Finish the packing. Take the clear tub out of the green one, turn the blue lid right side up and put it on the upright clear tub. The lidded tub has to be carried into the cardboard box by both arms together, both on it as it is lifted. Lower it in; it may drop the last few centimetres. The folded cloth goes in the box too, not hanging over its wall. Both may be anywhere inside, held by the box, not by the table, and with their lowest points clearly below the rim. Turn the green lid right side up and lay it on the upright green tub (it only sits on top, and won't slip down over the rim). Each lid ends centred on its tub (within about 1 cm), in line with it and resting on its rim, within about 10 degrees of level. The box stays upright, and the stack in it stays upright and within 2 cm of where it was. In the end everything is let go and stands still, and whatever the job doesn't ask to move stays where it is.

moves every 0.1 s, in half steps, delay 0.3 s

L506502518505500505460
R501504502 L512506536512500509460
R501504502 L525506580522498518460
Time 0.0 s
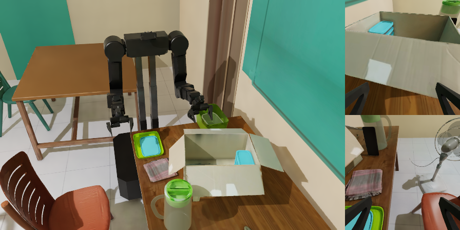C535 R431734543521539410402501478099e395743654 L545731570523537410403499475093e527742687

R501504502 L538504612531498524460
L551512626532496522469
L549522619530498522484
L543548611532498522500
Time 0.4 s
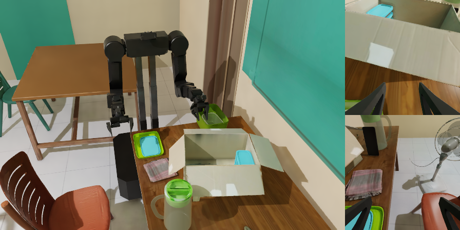C535 R431734543521539410402501478099e395743654 L547735584516554417404488474033e528740694

L544564606530496520500
L533554576523498514500
L527544556518498509500
L517524525509500506500
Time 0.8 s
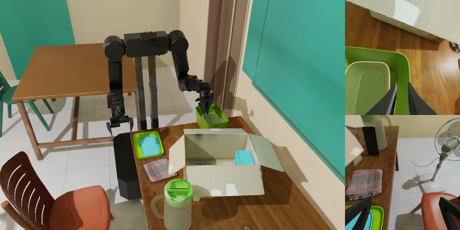C535 R431734543521539410402501478099e395743654 L554742605505571429408476470016e533736709

L513514514506498501500
L509510506
L507508504
L507508504
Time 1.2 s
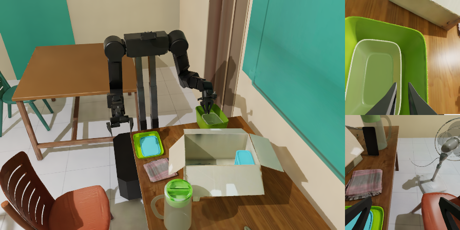C535 R431734543521539410402501478099e395743654 L556747611502575434409475468016e534732716

L507508504
L507506504
L505504503
hold
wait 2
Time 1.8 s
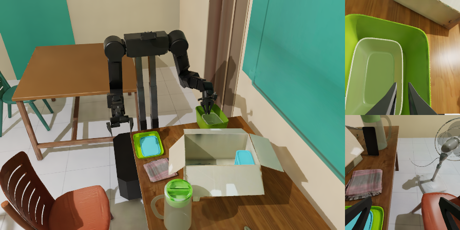C535 R431734543521539410402501478099e395743654 L557747612502576435409475468016e535732716

hold
L499508496504502501500
L498516491508502502500
L496530476515506506500
L491540463521508507500e548504448
L495540452517508506500e551502445
L496540460514508503500
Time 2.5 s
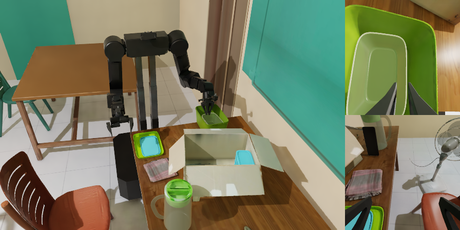C535 R431734543521539410402501478099e395743654 L557752613500581442409476466016e537732714

L491536469507504504500
L488528472
L491522479e518496484
L488512481e522494487
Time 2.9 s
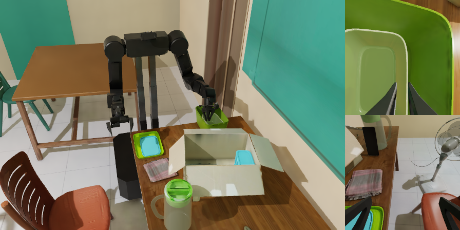C535 R431734543521539410402501478099e395743654 L557760606496587450409476467017e544732707

L489500485
L493496486
L489494485
L491494485
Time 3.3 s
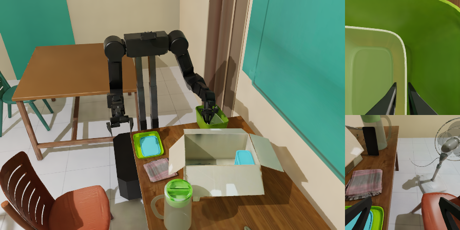C535 R431734543521539410402501478099e395743654 L557763605496587451409477467017e546732706

L491494485
L491494485
L492496490
L495498495
L497500497
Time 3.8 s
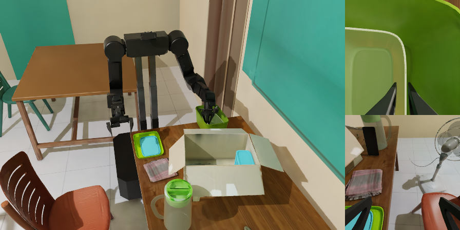C535 R431734543521539410402501478099e395743654 L556763604495587451408476467017e546732705

hold
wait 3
L500500500500500500484
L500500500500500500484
L498486501505500489493
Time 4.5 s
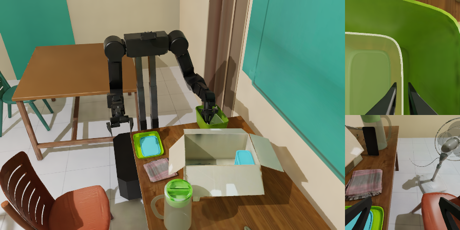C535 R431734543521539410402501478099e395743654 L556762604495587450408476468012e546732704

L497474503512500478494
L491444502514502466494e539488475
L487424501517504457495e553484460
L495404497510510469500
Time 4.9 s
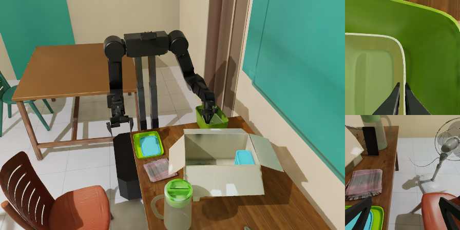C535 R431734543521539410402501478099e395743654 L557760605505590457408488464005e549732701

L499396485498506491500
L517392490496502501500
L530388497499510498500e680336454
L509390498495510505499
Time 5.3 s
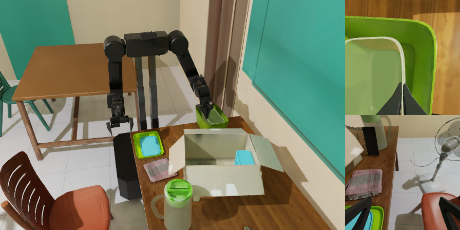C535 R431734543521539410402501478099e395743654 L554749605514593465408499462002e561724695

L479402503496514509499
L429436511492524508499e537444476
L403460517488536499499
L369486530489542501499
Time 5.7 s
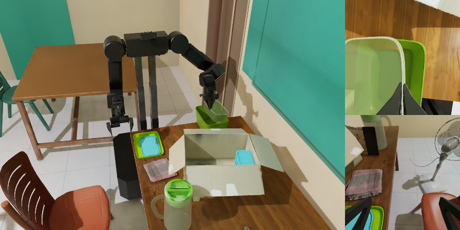C535 R431734543521539410402501478099e395743654 L556731604505594465406493467002e584704687

L355494528487542503499
L347496526486546505499e478538439
L351492527488546505499e475532424
L364494526487542503499
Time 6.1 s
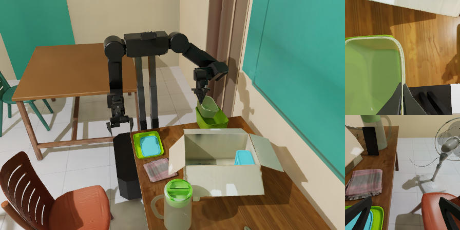C535 R431734543521539410402501478099e395743654 L533727609497591458400494493002e585703678

L357504527490542506499
L380542528494536499499e451546432
L407566518493532488499
L423606526502520484499
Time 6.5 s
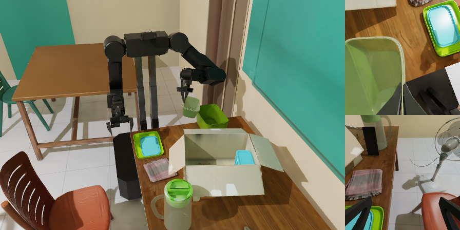C535 R431734543521539410402501478099e395743654 L511729613487588455402493516002e579710668

L429628528505518481499
L448604520504512484499
L465574516503508488499
L482536508501504496499
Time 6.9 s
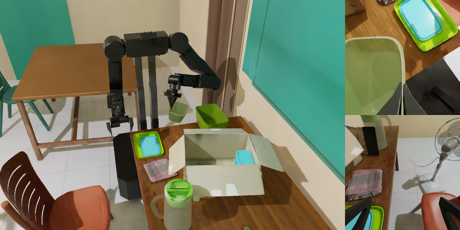C535 R431734543521539410402501478099e395743654 L494745615488587452407507535002e570719662

L490514508
L495502505
L494500507
L494500507
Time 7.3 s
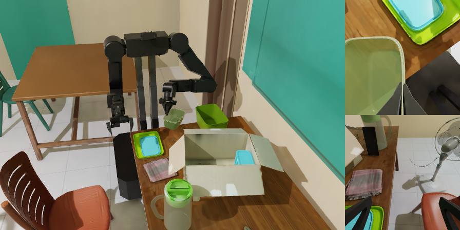C535 R431734543521539410402501478099e395743654 L491752616490587452408510538002e565723663

L494500507
L495500505
L496498501
L496498499
L496498499
hold
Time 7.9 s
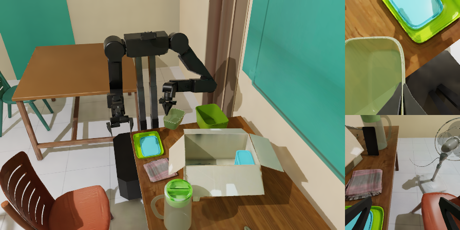C535 R431734543521539410402501478099e395743654 L491753617490588453408510538002e565723663

hold
hold
hold
L500508500501500496499
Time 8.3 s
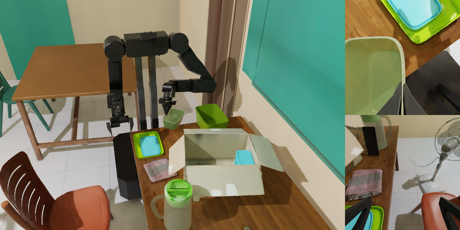C535 R431734543521539410402501478099e395743654 L490753617489588453408509538002e564724663

L500516500502498492499
L500532500505498487499
L499546504508498485499
L499546504505500487499
L499542504504500491499
L501530504503500495499
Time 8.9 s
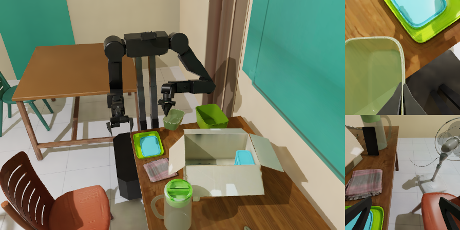C535 R431734543521539410402501478099e395743654 L490756616496589454408514537002e562725663

L501520502
L501512504
L501510504
L501508506
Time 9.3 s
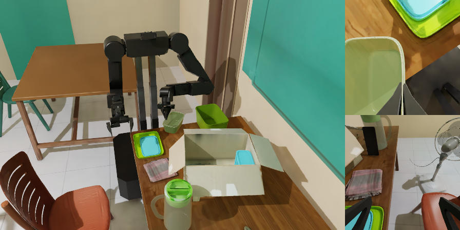C535 R431734543521539410402501478099e395743654 L490761616499589455408517536002e561727663

L501508506
L501508504
L501508504
L501504502
hold
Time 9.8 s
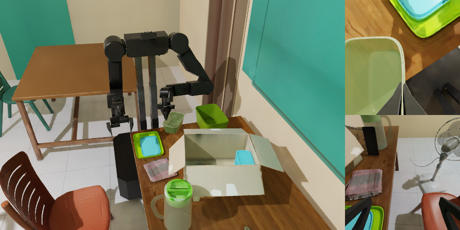C535 R431734543521539410402501478099e395743654 L490762616499590456409517537002e561727663

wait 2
L500500500500500498521
L502500499500500498521
L500490500496502501516
L501480504491502502500
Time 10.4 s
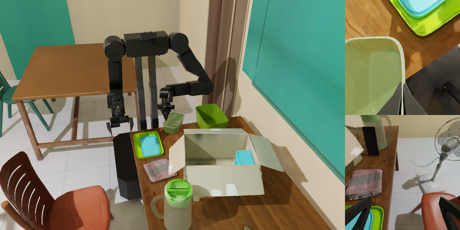C535 R431734543521539410402501478099e395743654 L490763617499590457409517537006e561727663

L500460508486502507500
L500448518485502511500
L495452488489496520500
L487462453495490528500e497500495
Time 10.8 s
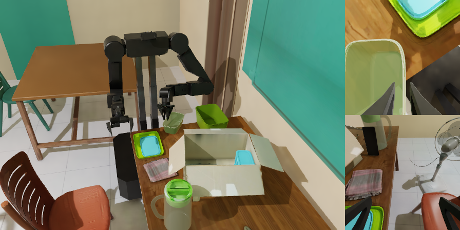C535 R431734543521539410402501478099e395743654 L489760616498588452409518537021e561727663

L484472399498476526500e470512464
L473476366501468529500
L467492352506462518500
L482508356514458503500
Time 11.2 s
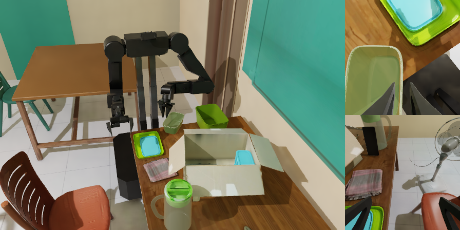C535 R431734543521539410402501478099e395743654 L487755612487586451405503531021e558727661

L479520369522456493500
L483526378528454486500
L489520404520464486500
L502510424511482482500
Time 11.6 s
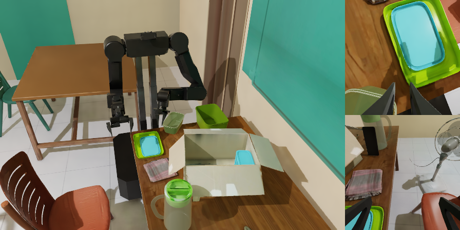C535 R431734543521539410402501478099e395743654 L480756587493591459400494504021e545728643

L506508467506492491500
L497510495505498497500e493486480
Le501490488
L500496498
